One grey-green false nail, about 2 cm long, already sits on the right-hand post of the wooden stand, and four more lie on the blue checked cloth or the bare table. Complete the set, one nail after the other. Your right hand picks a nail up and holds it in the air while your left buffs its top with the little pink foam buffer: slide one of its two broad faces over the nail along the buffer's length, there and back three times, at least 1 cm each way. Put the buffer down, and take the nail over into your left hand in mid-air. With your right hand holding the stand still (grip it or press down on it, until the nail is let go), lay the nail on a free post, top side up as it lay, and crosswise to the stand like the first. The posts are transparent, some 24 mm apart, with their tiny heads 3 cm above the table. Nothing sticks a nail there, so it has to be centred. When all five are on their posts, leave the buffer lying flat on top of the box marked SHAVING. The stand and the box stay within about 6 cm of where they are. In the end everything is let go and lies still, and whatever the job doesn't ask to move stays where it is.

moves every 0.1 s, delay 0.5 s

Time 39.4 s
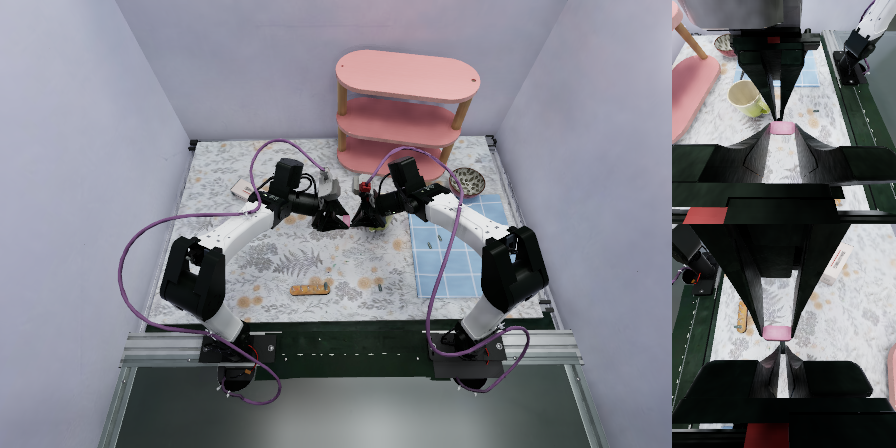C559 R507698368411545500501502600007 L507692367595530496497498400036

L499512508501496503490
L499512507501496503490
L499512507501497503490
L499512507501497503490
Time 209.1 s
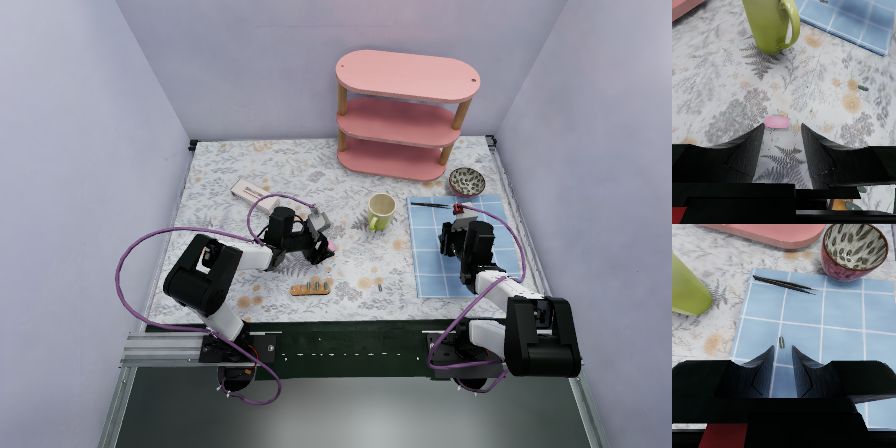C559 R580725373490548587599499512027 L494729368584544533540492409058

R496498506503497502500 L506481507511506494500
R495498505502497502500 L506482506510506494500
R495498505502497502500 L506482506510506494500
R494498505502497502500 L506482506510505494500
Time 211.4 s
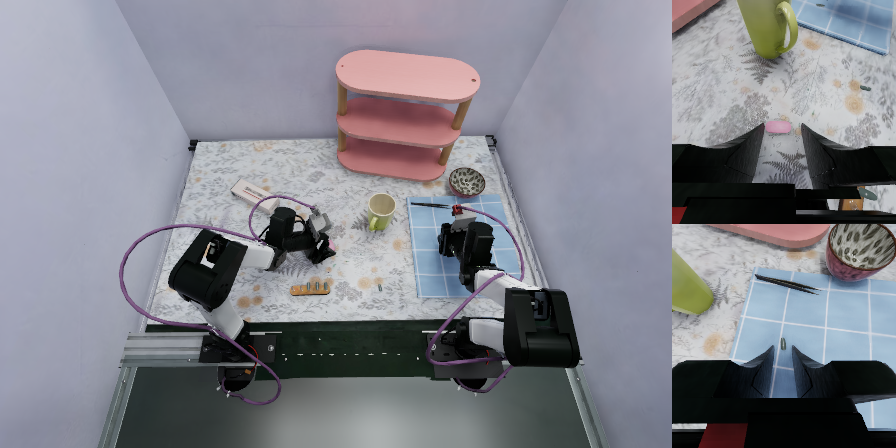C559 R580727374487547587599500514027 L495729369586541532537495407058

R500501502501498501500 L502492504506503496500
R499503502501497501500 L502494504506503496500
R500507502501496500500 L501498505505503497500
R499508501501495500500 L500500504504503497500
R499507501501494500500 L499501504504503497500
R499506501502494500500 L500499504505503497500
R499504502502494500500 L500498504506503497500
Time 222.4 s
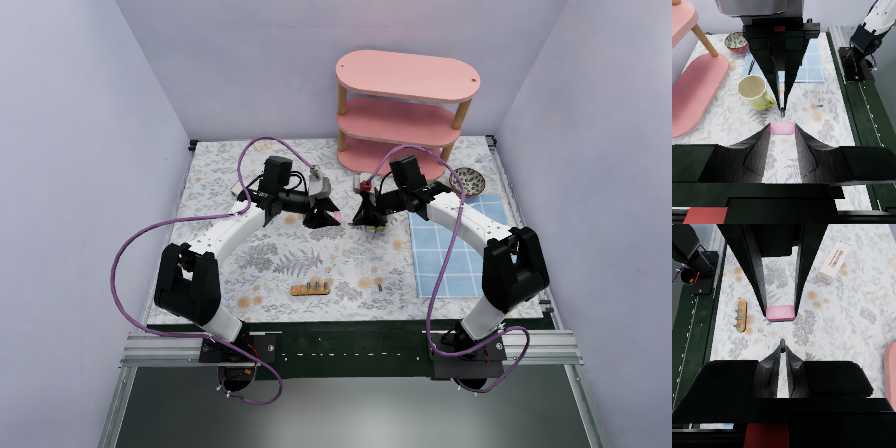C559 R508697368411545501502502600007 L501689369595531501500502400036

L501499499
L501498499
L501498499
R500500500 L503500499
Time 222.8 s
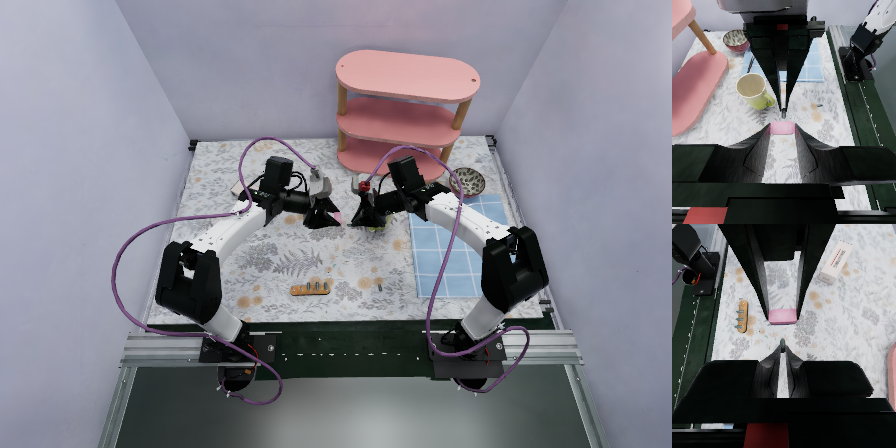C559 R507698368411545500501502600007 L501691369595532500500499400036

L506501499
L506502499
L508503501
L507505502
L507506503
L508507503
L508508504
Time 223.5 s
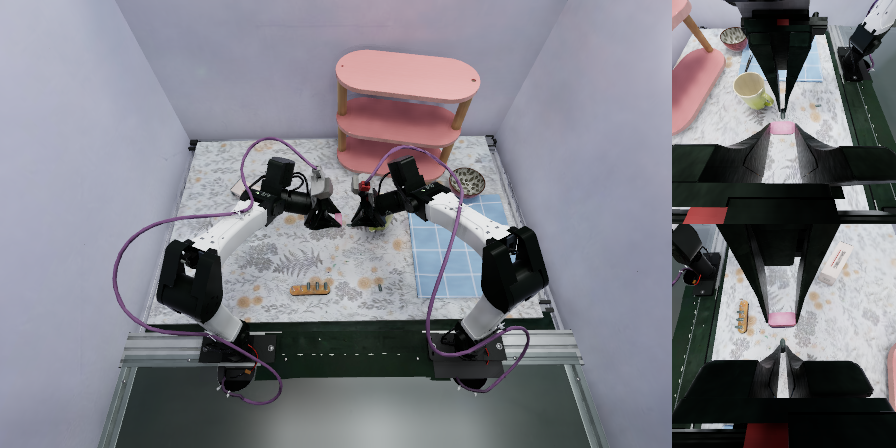C559 R507697368411545500501502600007 L502691368595532499500498400036

L508508503
L506508504
L506508504501497501490
L504507504502498501490
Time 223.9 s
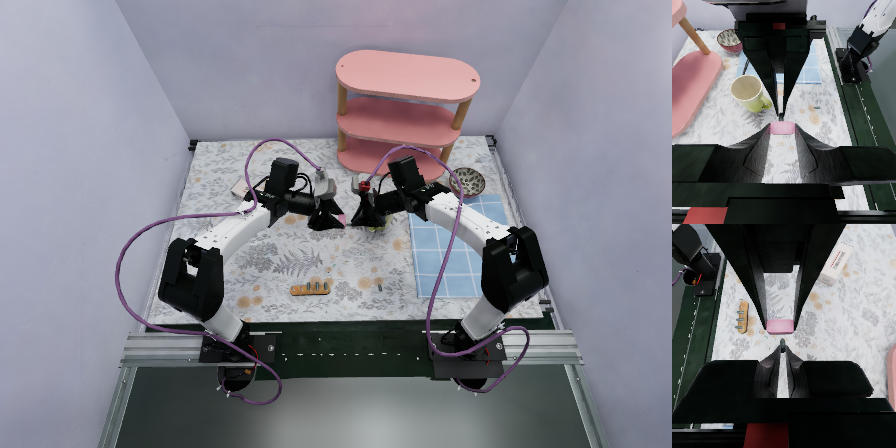C559 R507697368411545500501502600007 L504692368595531498498498400036

L502508504
L501507504
L500507504
L500507504
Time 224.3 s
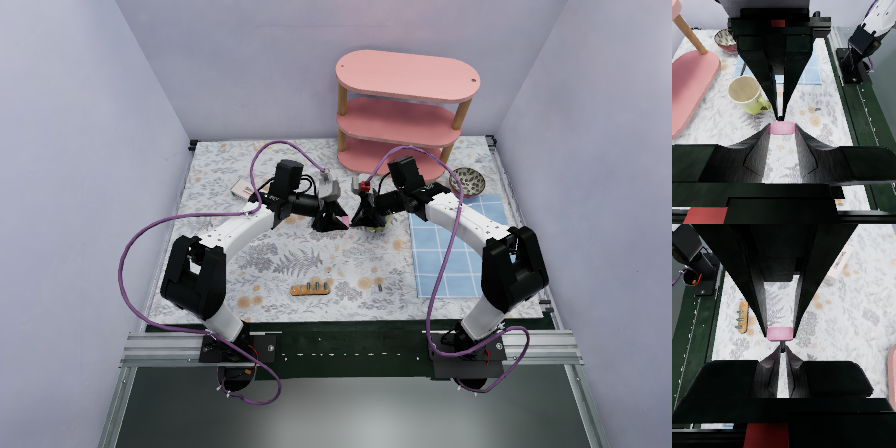C559 R507698368411545500501502600007 L506694368595531498498497400036

L500506504
L500505503
L500504503
L500504503
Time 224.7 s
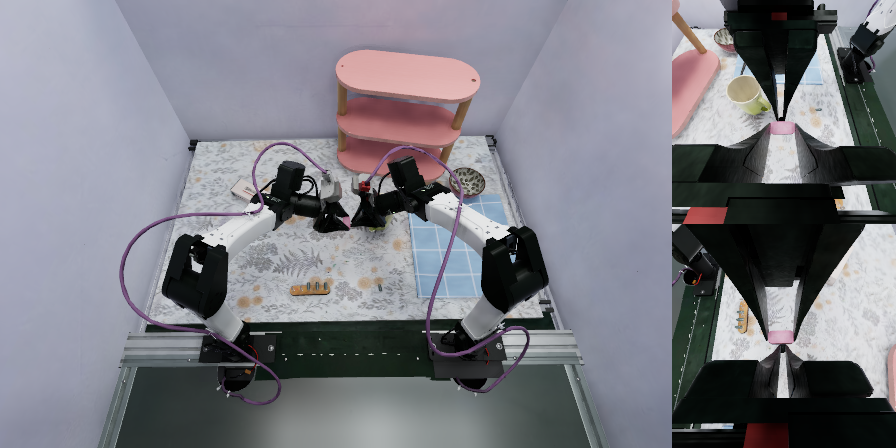C559 R507698368411545500501502600007 L507695368595531498498497400036

L500503503
L500503503
L499503503
L499503503
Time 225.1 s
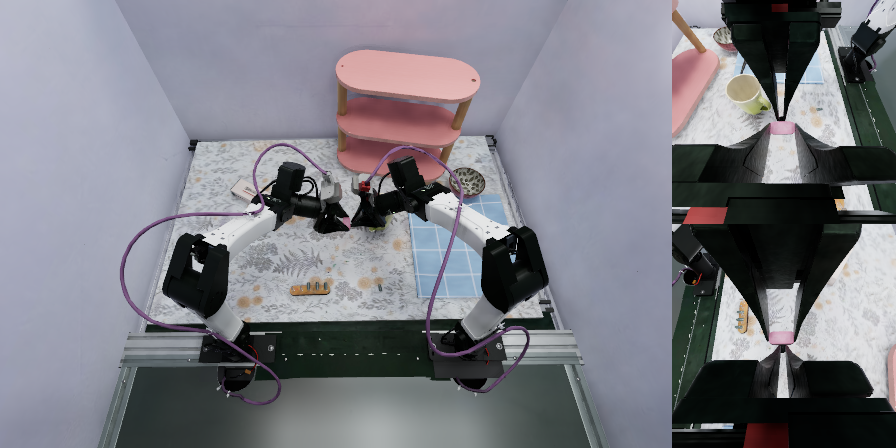C559 R507698368411545500501502600007 L507696368595531498498497400036

L499503503
L499503503
L500503503
L500503503
L500502502
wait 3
L499501501
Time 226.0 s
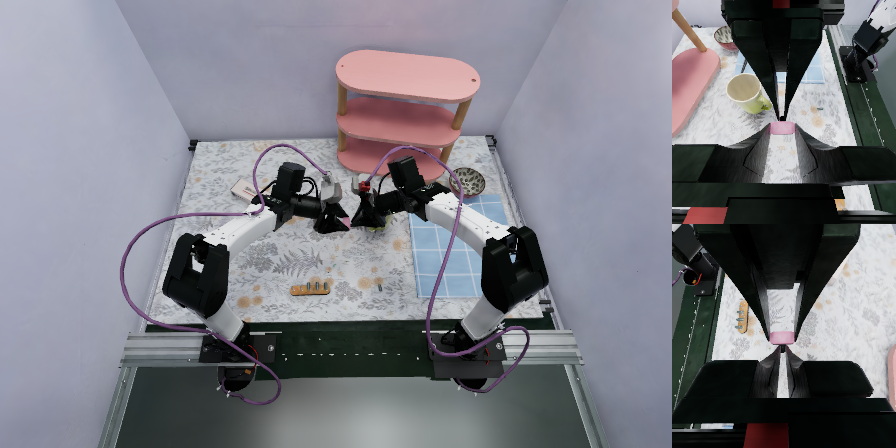C559 R507698368411545500501502600007 L507696368595532498499498400036

L498502500500500501490
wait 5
L499502500
hold
hold
hold
hold
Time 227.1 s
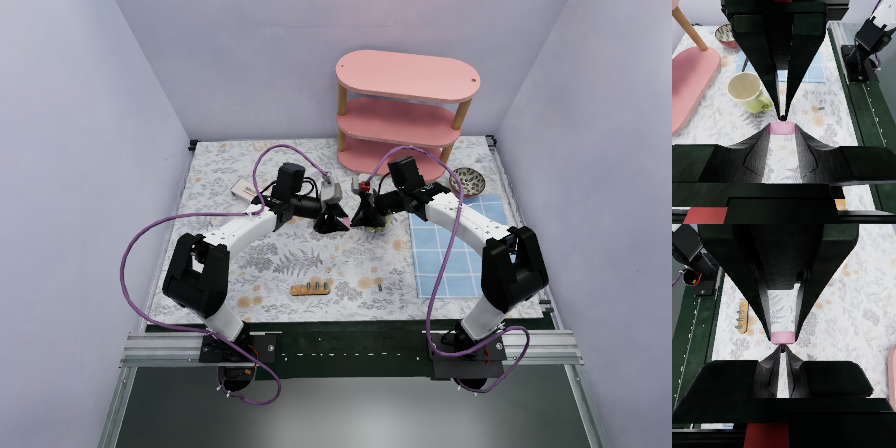C559 R507698368411545500501502600007 L507697369595532499500498400036

L500501494500503500490
L500502488499507500490
L500501485499508499490
L500501484498508499490
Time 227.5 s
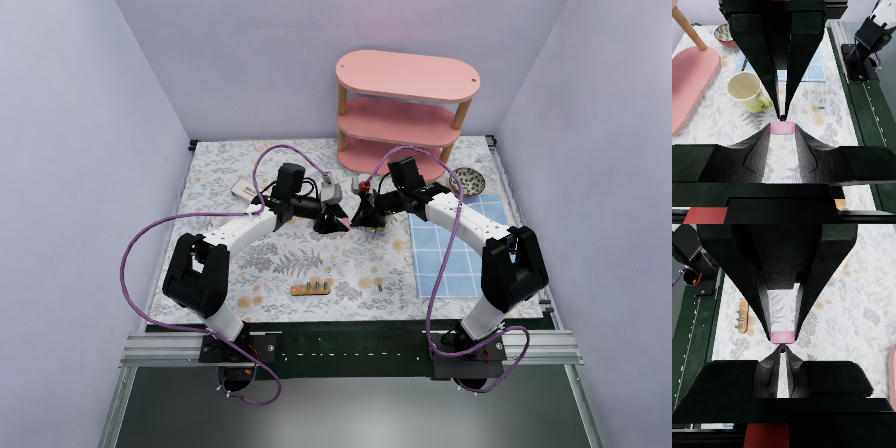C559 R507698368411545500501503600007 L507697369595532499499499400036

R500497501 L501499489498506499490
R499497501 L501498492497503499490
R499497501 L501498503497497500490
R499496501 L501498512497491501490
R499497502 L501498519497487502490
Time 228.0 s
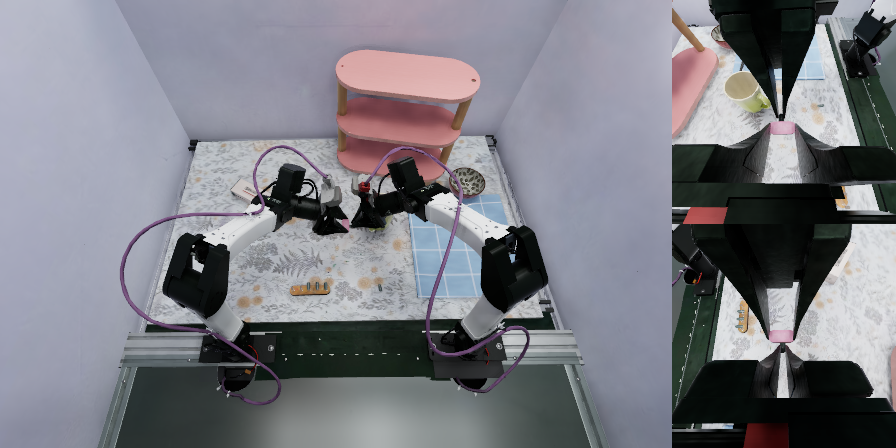C559 R507699368411545499501504600007 L506698367594533496496501400036

R499497502 L501498525498483503490
R499497502 L501498521499486503490
R499497502 L501498517500490502490
R499496501 L500498508501496500490
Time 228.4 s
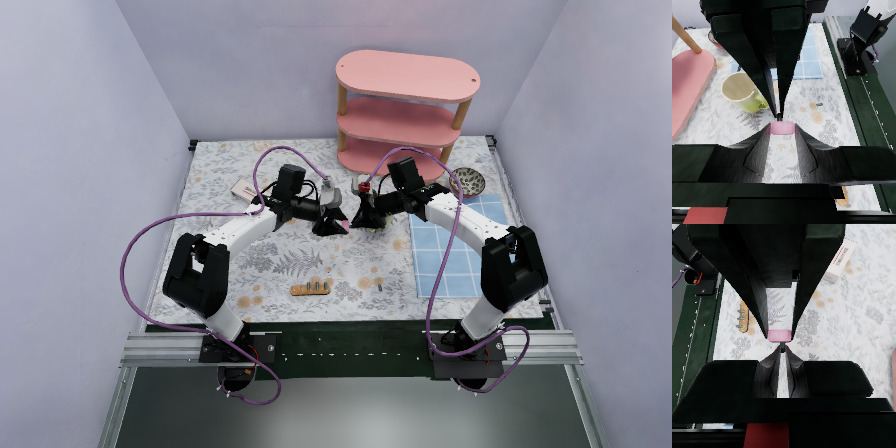C559 R507699367411546499501504600007 L506698367594533496496500400036

R499496501 L500498502501500499490
R499496501 L500497493502506498490
R499496501 L501497483501512496490
R499496501 L501497479501514496490
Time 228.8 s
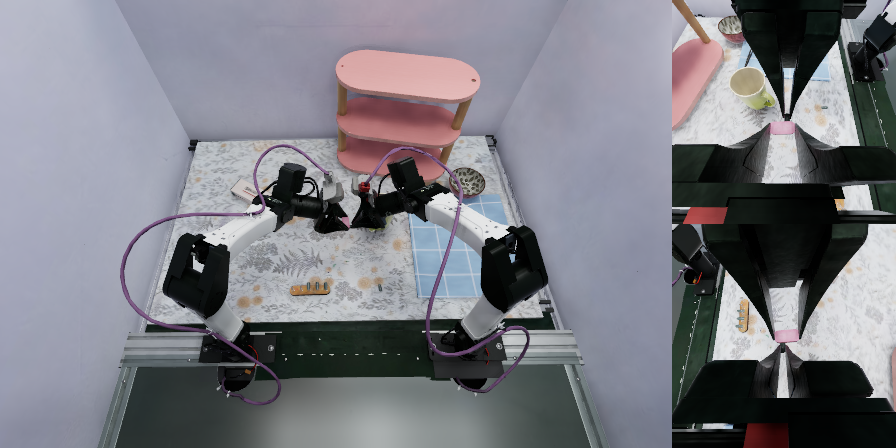C559 R507699368411546499501504600007 L507698370593536504505497400036

R499496501 L501498477499514496490
R499496501 L500498482498511496490
R499496501 L500498486497508497490
R499496501 L500497497497501499490
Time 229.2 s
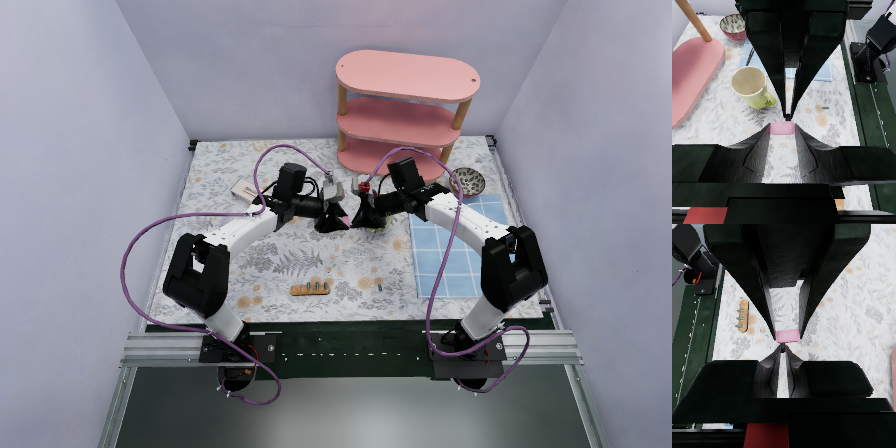C559 R507699368411546499501504600007 L507698370593535503504498400036

R499496501 L500497507497495500490
R499496501 L500497516497489502490
R499497501 L500497524497484503490
R499497500 L500498524499484503490
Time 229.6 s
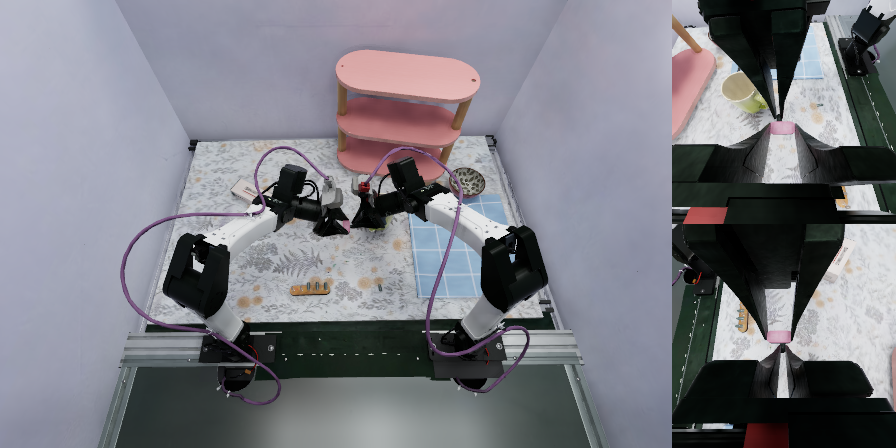C559 R507699368411546499501504600007 L507698366594533495494501400036

R499497499 L500498523500486503490
R499498498 L499498516501490502490
R499498498 L499499511501494501490
R500498498 L499499500501501499490
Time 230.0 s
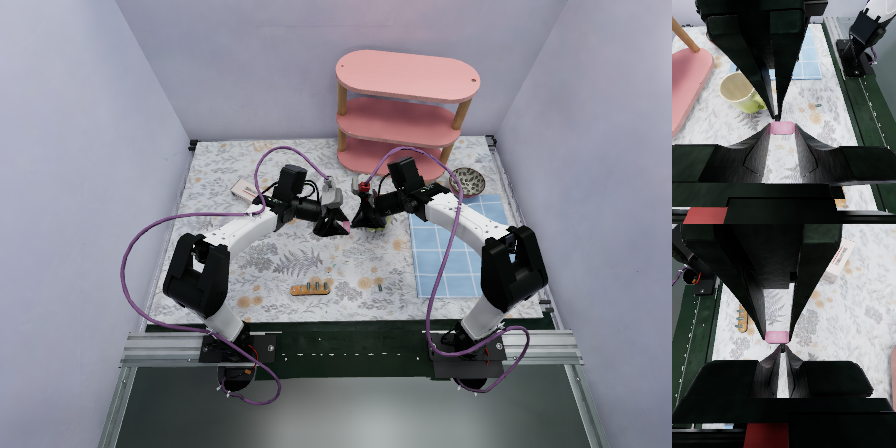C559 R507699368411546500501503600007 L507698367594533496496499400036

R500498498 L499499490501507498490
R500498498 L499499483501511497490
R500498498 L498499477500515496490
R500498498 L498499478498513497490
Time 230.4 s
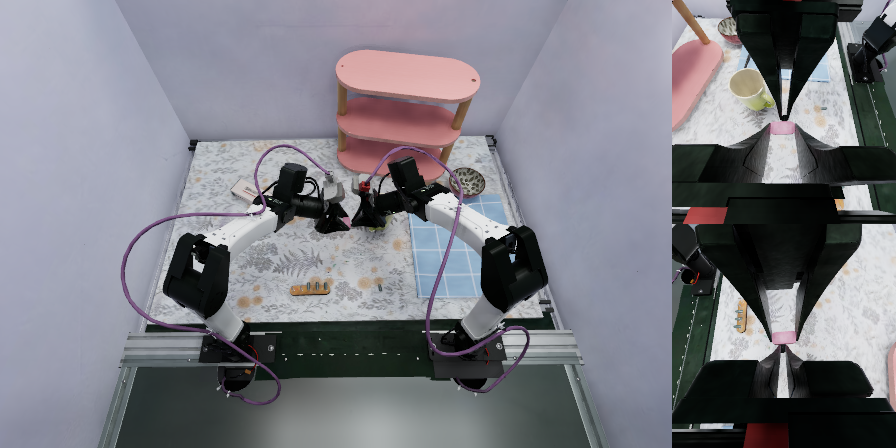C559 R507698368411545500502502600007 L507698370594535503504498400036

R500498498 L498499483496509497490
R500498499 L498499492496503499490
L498499500495499500490
L498499510496492501490
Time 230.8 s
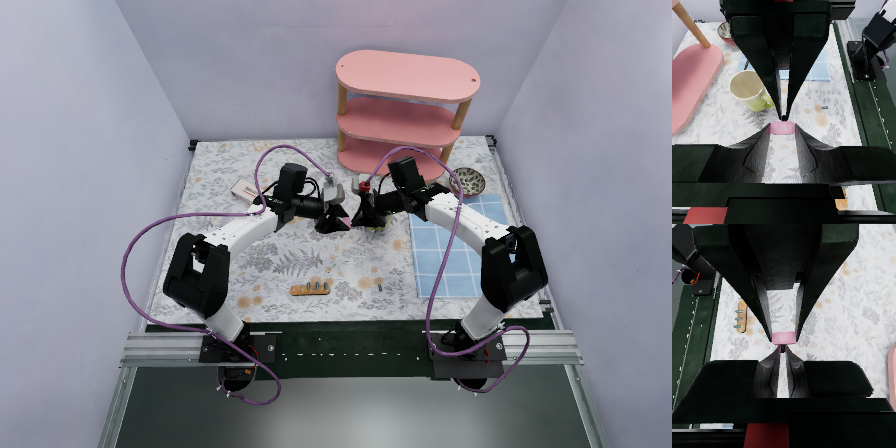C559 R507698368411545500502502600007 L507697369594534501500501400036

L498499519496487502490
L498499522496485503490
L498499525498484503490
L498499520500487503490
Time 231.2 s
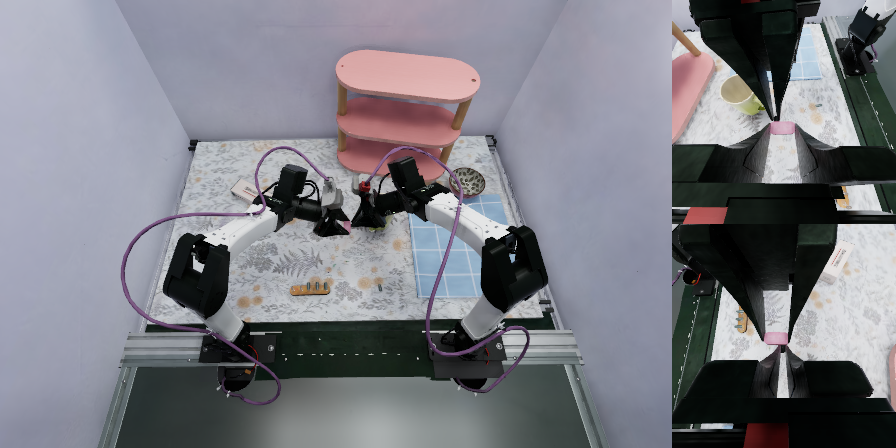C559 R507698368411545500501503600007 L507698366594533494493502400036

L499499517501490502490
L499499506501497500490
L499499498501503499490
L499499496501504499490
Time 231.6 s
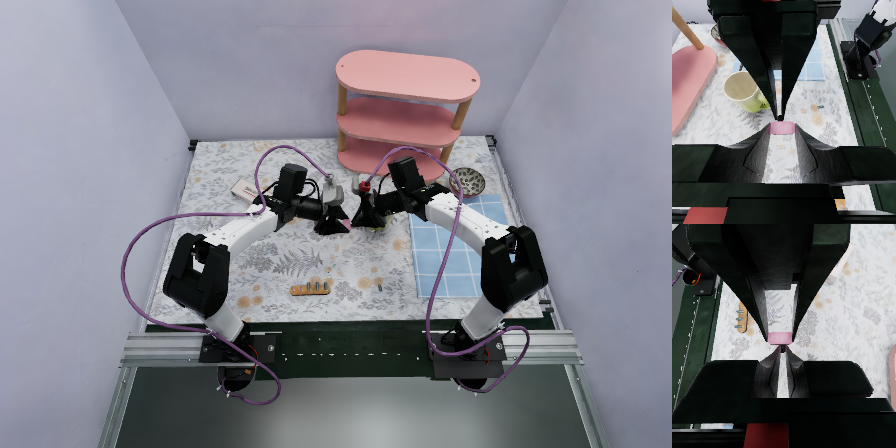C559 R507698368411545500501503600007 L507698368594534499499498400036

L499499492501506498490
L499499488500508498490
L499499486499509497490
L499499484498509497490
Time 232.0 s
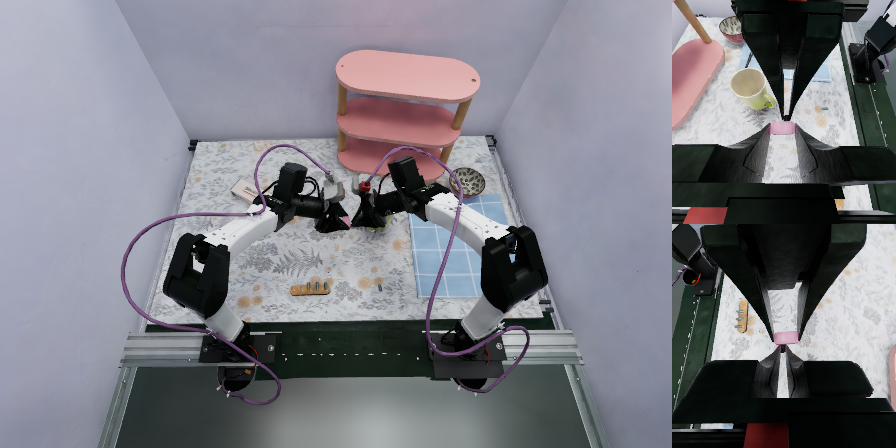C559 R507698368411545500501503600007 L507698370594535504505498400036

R499498501 L498499484497509497490
R499498501 L498499489497506498490
R499499501 L498498494496503498490
R499498501 L498498497496501499490
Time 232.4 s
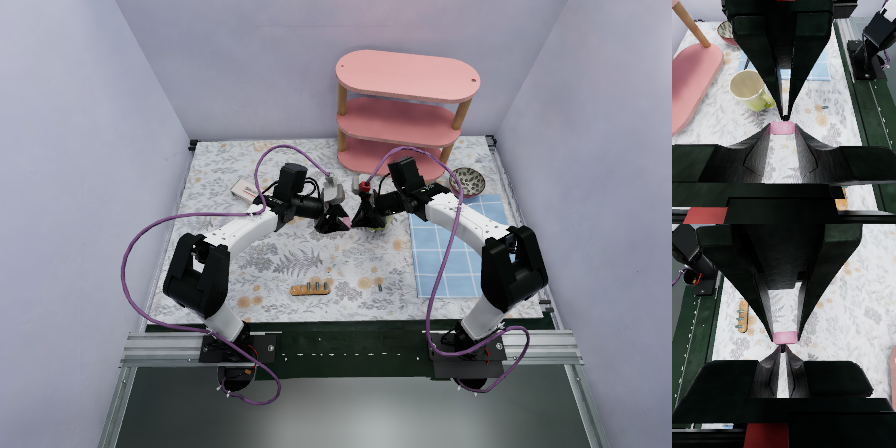C559 R507698368411545499501504600007 L507698369594534500500501400036

R499498502 L498498497496500499490
R499499502 L498498498496500499490
R499498502 L498498497496501499490
R499498502 L498498498496501499490
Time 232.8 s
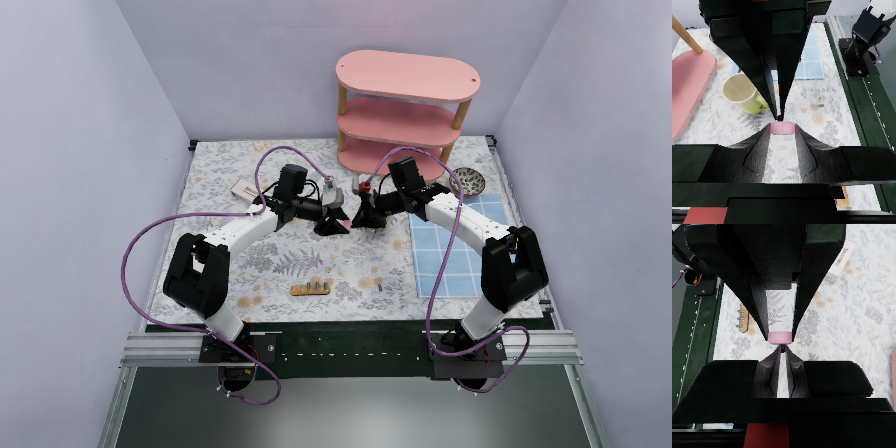C559 R508698367411545499501504600007 L507698367594533496495502400036

R499498502 L498498498496501499490
R499498502 L498498498496500499490
R499498502 L498498498496500499490
R499498502 L498498498496500499490
R499499502 L498498498496501499490
R499499501 L498498498496501499490
R499499501 L498498498496501499490
R499499501 L498498497496501499490
R499499501 L498498497496501498490
R499499501 L499498498497500499490
R499499502 L499498498497500499490
L499499498
L499499498
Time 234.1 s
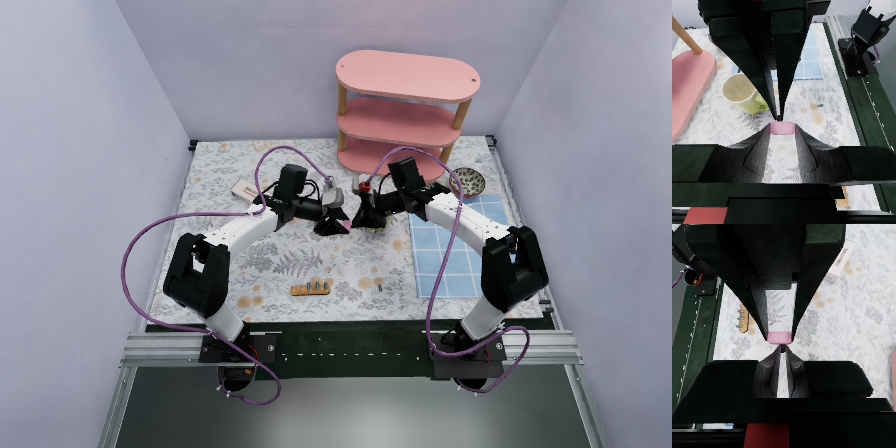C559 R508698367411545499501504600007 L507698367594533495495501400036

L499499498
L499499498
L499499498
L499499498
L499499498
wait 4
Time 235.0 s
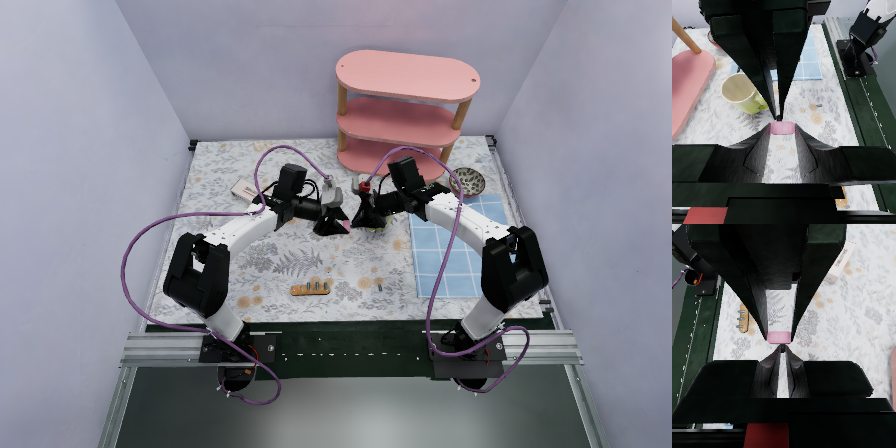C559 R507698367411545499501504600007 L507697367594533495495500400036

L499497499
L497494499
L492489499
L486484499
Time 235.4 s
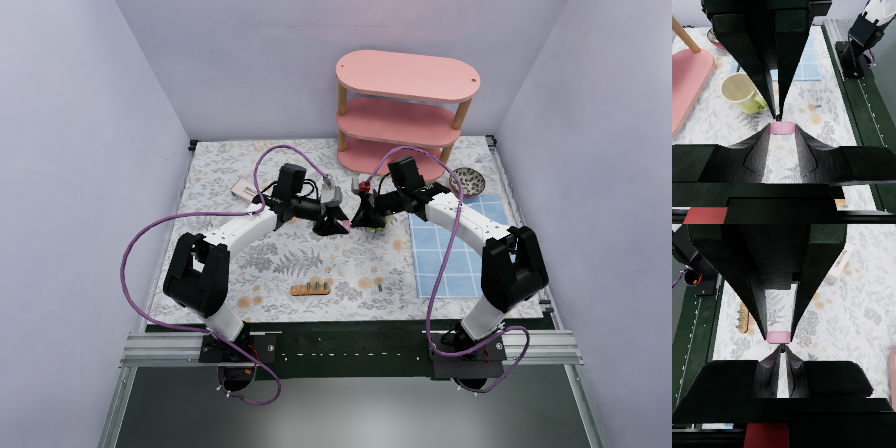C559 R507698368411545499501503600007 L507697367594532495495499400036

L480484499
R501502498 L477485499503501500490
R503505496497500498500 L476495500506499499490
R504508494496500497500 L477504503509497498490
R504508494496500497500 L484516505510492498490
R504509494495500497500 L491527506510489498490
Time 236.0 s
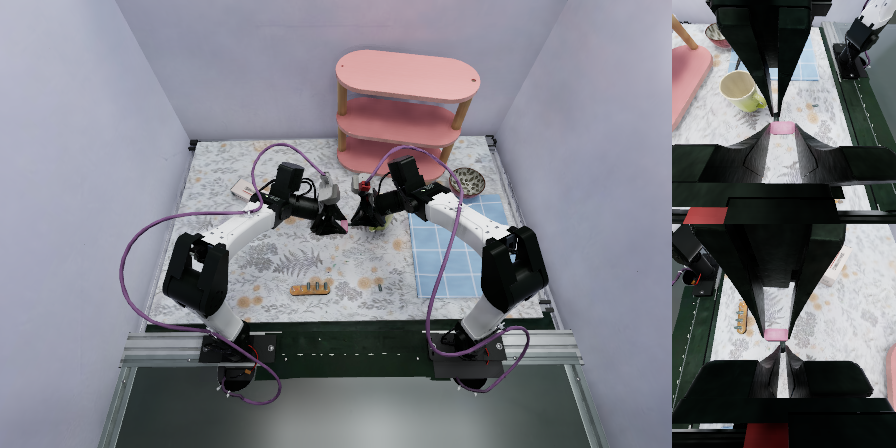C559 R507697369410544500501501600007 L504697366594533494496494400036

R504510493495500497500 L500530512511485499490
R504510493495500497500 L504528520513481500490
R504511493495500497500 L506525526515479500490
R504511493495500497500 L508524528515478500490
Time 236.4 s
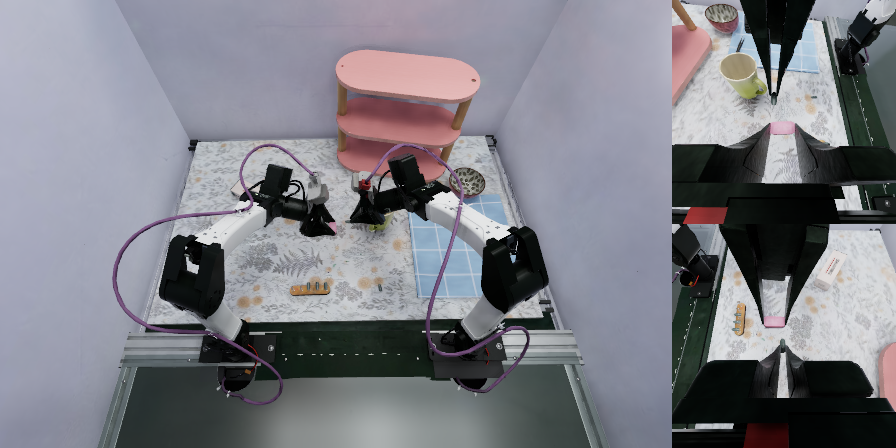C559 R506696370410543501501499600007 L496700366594535497500489401036

R504511493495500497500 L507514528515482499490
R504511493495500497500 L506513527513484499490
R504511493495500497500 L505511526513485499490
R504511493495500497500 L505510523513489499490
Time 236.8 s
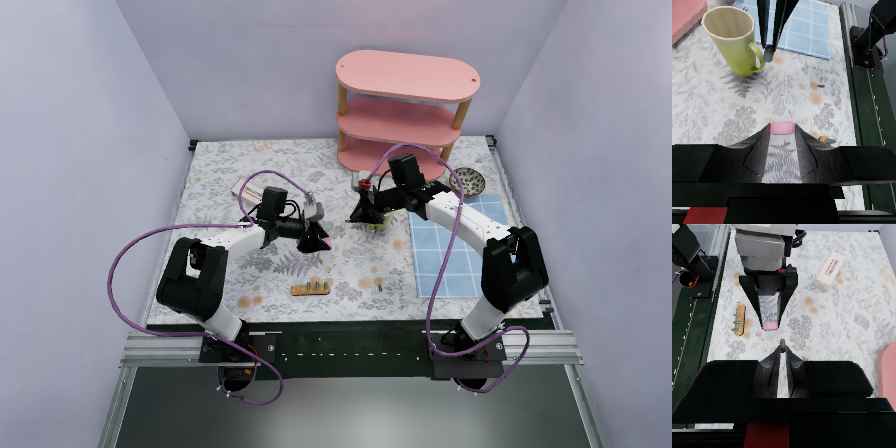C559 R506695370410543501501498600007 L494717363592538508515487402036

R504510493495500497500 L505511518511492499490
R504509494496500497500 L504504518511495498490
R503508496497500498500 L504499517512496498490
R502507497 L504495515511497498490
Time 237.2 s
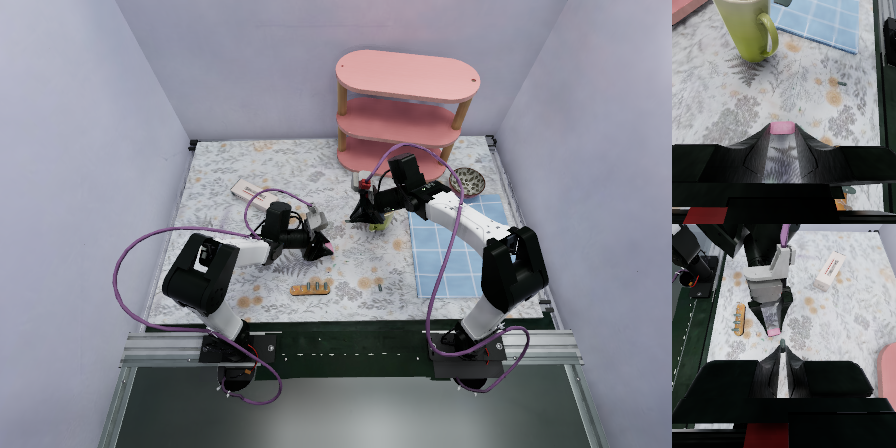C559 R506695370410543501501499600007 L494726365590539521527490404036

R501506498 L502495512509497499490
R501506498 L502494510508497500523
R501506498 L502494509507497500523
R501506498 L501494509507497500520
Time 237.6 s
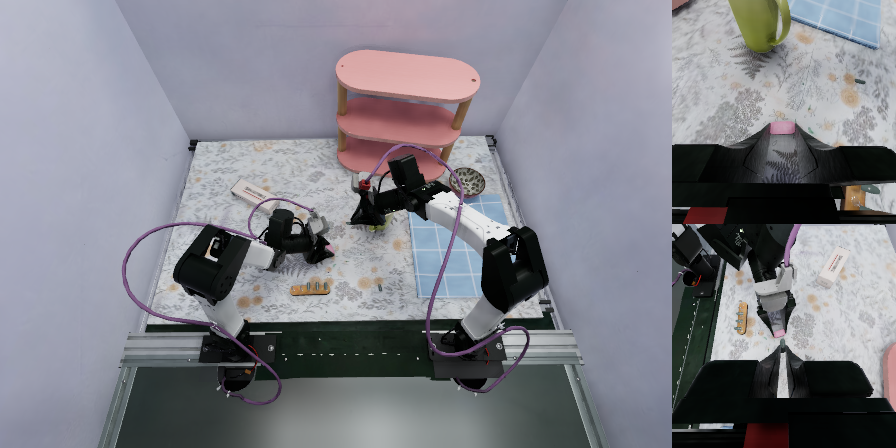C559 R507696369410544500501501600007 L495732367588539526532491406036

R501506498 L501495508506497500500
R501506498 L501495508506497500500
R501506498 L501495508506497500500
R501506498 L501495508506497500500
